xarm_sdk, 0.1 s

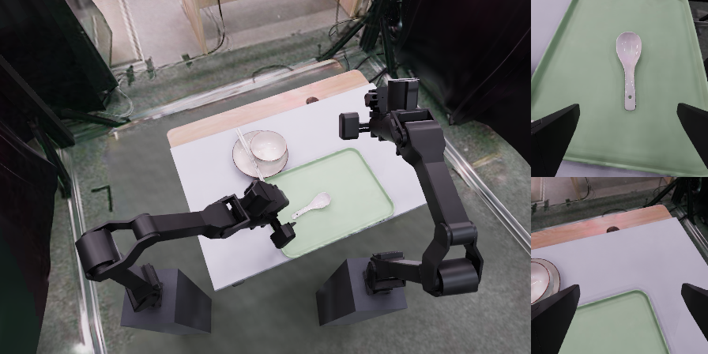R 361 -283 282, 72 7 -69, 8 -100 -2, 86. L 194 -66 97, 33 -66 -68, -89 -45 0, 86. Camera -145 6 939, 47 -3 -88, -6 -100 0
right.set_servo_cartesian([360.7, -282.7, 281.8, -178.2, -46.4, 3.1])
right.set_gripper_position(849)
left.set_servo_cartesian([193.9, -66.5, 97.4, 179.8, -47.5, -63.0])
left.set_gripper_position(846)

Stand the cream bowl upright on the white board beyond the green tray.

right.set_servo_cartesian([378.6, -234.7, 254.0, -175.9, -39.0, 9.5])
right.set_gripper_position(850)
left.set_servo_cartesian([191.2, -12.8, 127.4, 179.7, -46.0, -59.4])
left.set_gripper_position(848)
